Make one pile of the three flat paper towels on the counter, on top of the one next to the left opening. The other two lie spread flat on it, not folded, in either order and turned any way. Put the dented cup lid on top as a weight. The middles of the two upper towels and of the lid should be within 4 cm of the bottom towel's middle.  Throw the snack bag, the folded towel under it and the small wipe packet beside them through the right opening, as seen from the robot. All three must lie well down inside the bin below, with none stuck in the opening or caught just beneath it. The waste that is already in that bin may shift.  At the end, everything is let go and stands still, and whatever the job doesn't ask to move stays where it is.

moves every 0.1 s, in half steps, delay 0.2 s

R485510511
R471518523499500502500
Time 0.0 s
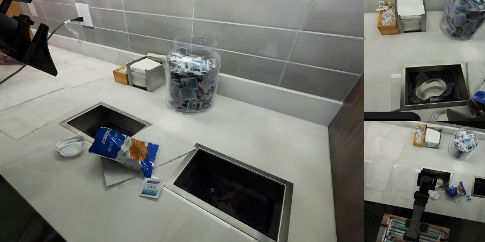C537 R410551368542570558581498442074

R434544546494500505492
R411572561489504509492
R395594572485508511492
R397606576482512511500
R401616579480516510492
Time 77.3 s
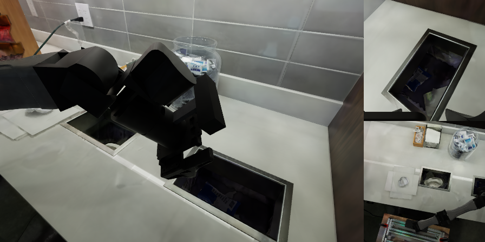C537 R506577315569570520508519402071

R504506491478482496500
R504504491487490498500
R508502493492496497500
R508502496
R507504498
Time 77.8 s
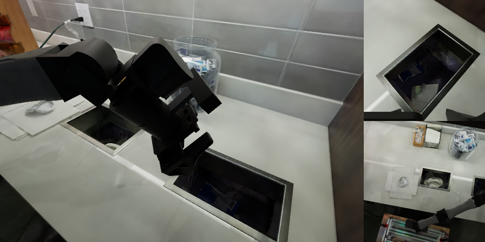C537 R504578314565573519525502403072

R506504499
R506504499
R504504501
R502504501
R502504501
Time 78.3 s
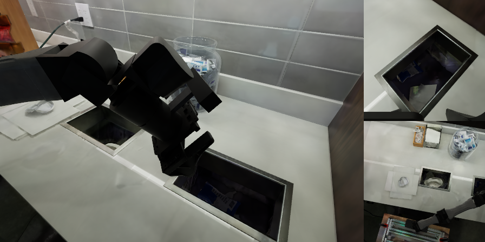C537 R505578314566573518525501403072

hold
hold
hold
hold
hold
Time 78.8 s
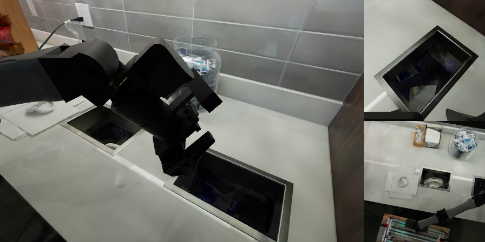C537 R505578314566573518526501403072

hold
hold
hold
hold
hold
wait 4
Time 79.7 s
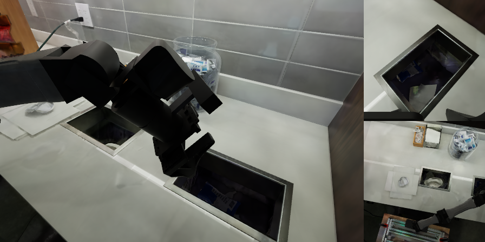C537 R505578314566573518526501403072

done
